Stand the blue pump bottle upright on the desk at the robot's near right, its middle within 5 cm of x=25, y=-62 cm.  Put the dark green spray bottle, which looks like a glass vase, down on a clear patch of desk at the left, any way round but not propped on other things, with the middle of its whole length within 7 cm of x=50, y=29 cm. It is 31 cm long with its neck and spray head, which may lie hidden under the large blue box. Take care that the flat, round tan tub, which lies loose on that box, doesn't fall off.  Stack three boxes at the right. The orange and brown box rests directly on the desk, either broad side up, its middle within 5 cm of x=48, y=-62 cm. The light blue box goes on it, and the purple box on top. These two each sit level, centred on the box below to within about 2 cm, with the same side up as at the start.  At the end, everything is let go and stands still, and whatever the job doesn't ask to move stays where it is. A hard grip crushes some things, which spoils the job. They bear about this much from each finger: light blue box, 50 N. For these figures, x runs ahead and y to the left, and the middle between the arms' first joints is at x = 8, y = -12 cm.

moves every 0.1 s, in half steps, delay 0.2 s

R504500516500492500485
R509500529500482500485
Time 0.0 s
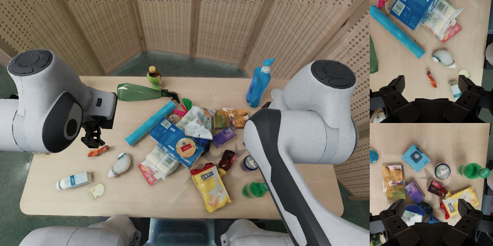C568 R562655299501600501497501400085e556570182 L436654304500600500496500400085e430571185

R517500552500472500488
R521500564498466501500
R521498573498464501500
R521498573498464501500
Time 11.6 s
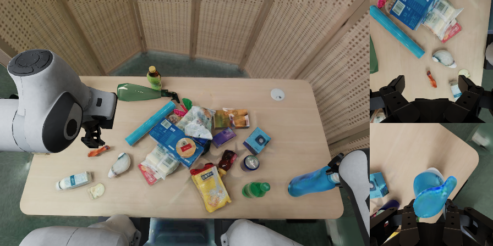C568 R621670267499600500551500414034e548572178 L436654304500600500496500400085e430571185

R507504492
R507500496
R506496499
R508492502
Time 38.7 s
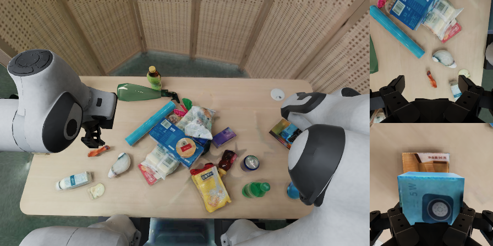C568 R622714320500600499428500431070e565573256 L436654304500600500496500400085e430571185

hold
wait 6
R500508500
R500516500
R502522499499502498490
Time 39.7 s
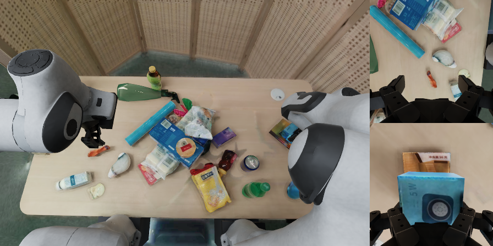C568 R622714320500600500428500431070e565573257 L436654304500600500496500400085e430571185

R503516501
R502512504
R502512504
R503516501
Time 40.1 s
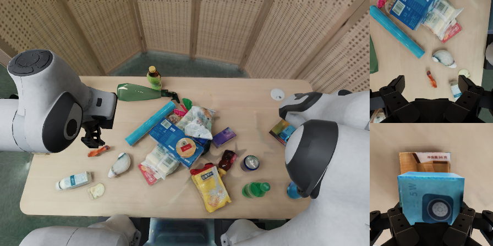C568 R622718320500600499427500431070e566575259 L436654304500600500496500400085e430571185

R503516501
R501508502
R503504501
R503504501
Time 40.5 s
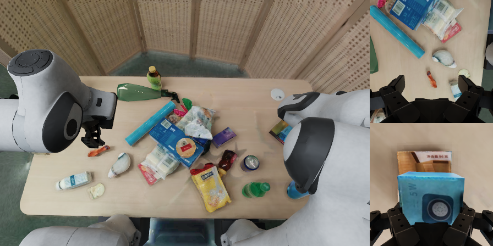C568 R622720320500600499427500431070e566576261 L436654304500600500496500400085e430571185

R503504501
hold
hold
hold
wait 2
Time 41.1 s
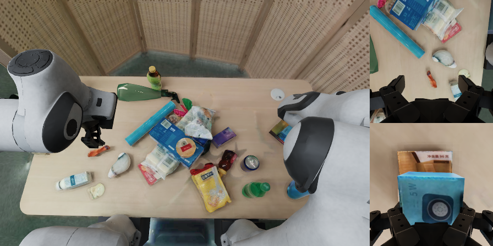C568 R622720320500600499427500431070e566576261 L436654304500600500496500400085e430571185

R500500500500500500515
R500500500500500500515
R500498500500500500515
R500498500500500500509
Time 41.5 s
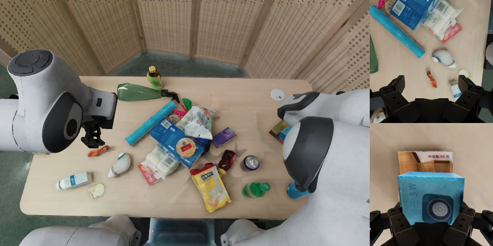C568 R622720320501600499427500431076e566576261 L436654304500600500496500400085e430571185

hold
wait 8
R500474500
R500450500
R494436501501490502487
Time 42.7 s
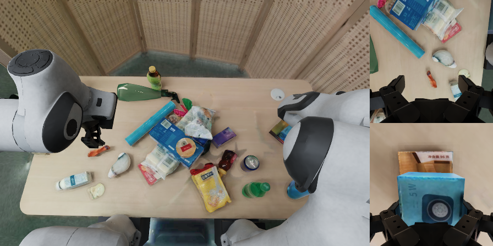C568 R622719320501600499427500431085e566574259 L436654304500600500496500400085e430571185

R492444498501480502487
R476466497500470500490
R461478499499464498500
R441488500500466500500
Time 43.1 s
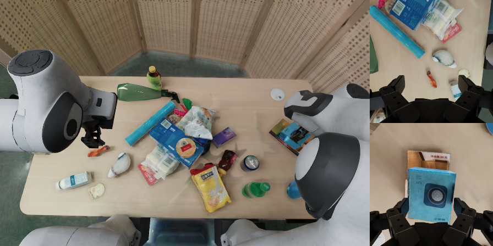C568 R620707320500600500438500422072e566569250 L436654304500600500496500400085e430571185

R435490501500468500500
R451492502500476500500
R449494503502480499500
R442498502502478499500
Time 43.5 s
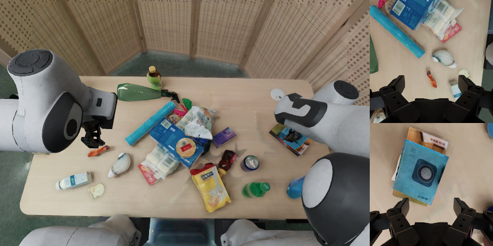C568 R607705320500600499458499409072e565567243 L436654304500600500496500400085e430571185

R430498501502476499500
R433498502500474500500
R438496504500470500500
R455498501500478500500
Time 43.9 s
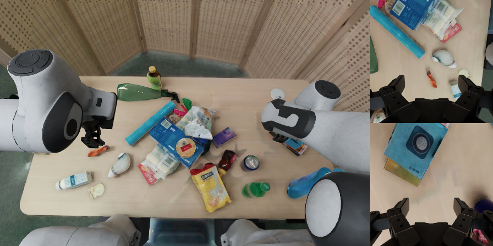C568 R594704320501600499475500403072e564565239 L436654304500600500496500400085e430571185

R453498501500478500500
R446498502502470499500
R449498503503478501500
R449498503501478502500
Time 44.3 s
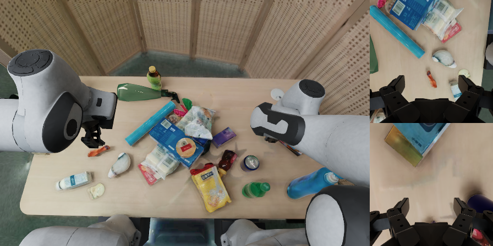C568 R583704321501600499496499400072e562564236 L436654304500600500496500400085e430571185

R449498503500470500500
R450498504500478500500
R446500502500482500500
R448500501500476500500
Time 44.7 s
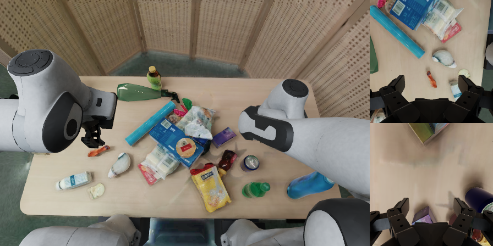C568 R571703321500600500513500401072e561564235 L436654304500600500496500400085e430571185

R438500504500476500500
R436506503500474500500
R446510502500472500500
R456510503501478502500
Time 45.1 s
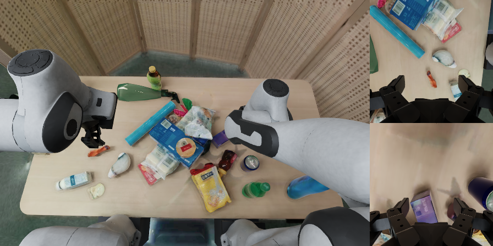C568 R560704321501600499531499405072e559564235 L436654304500600500496500400085e430571185

R463514504501478502500
R475516504501476502500
R471518505500480500500
R481510503500490500500
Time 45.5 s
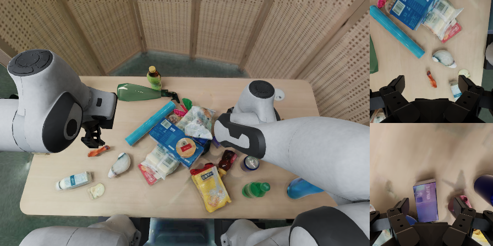C568 R552706321501600500548499413072e557564236 L436654304500600500496500400085e430571185

R491512505
R497514504
R493520504
R491516505
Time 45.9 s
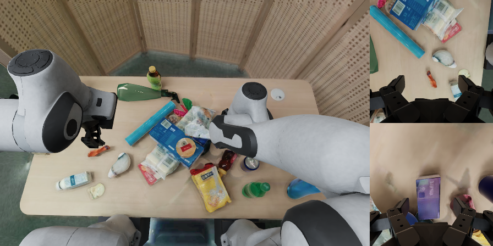C568 R549708321501600499552499415072e555565239 L436654304500600500496500400085e430571185

R491514505503498501500
R493514504
R494516501
R496510502
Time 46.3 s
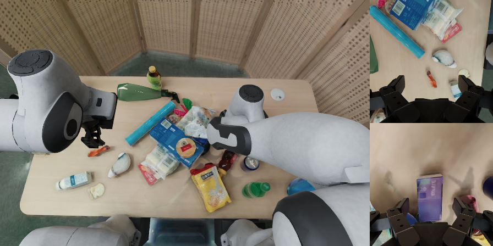C568 R548711321501600500553500415072e553566241 L436654304500600500496500400085e430571185

R497502504
R497500504
hold
hold
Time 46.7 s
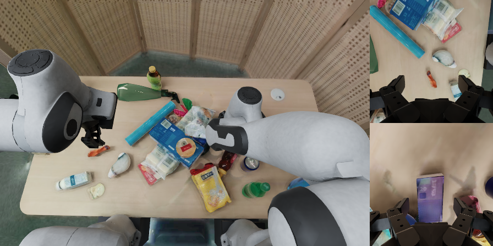C568 R547713321501600500553500415072e552566243 L436654304500600500496500400085e430571185

hold
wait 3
R501518502
R500536500
R500548500
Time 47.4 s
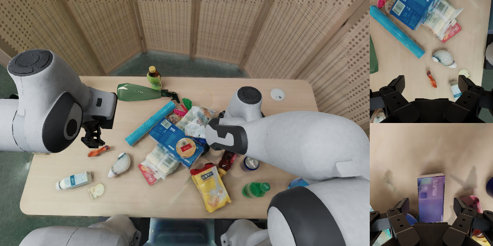C568 R547713322500600500553500415072e551567245 L436654304500600500496500400085e430571185

R498540501
R499526503
R501518502
R501516502
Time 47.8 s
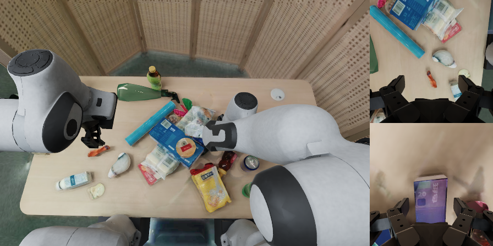C568 R547722321501600500553500415072e548570251 L436654304500600500496500400085e430571185

R498516501
R498514501
R500514500
R501514502
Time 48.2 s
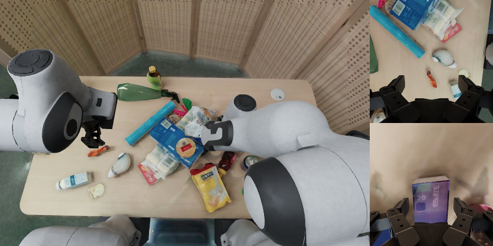C568 R547725321501600500553500415072e547572254 L436654304500600500496500400085e430571185

R501512502
R499506503500500500460
R498500501500500500460
R500498500500500500460
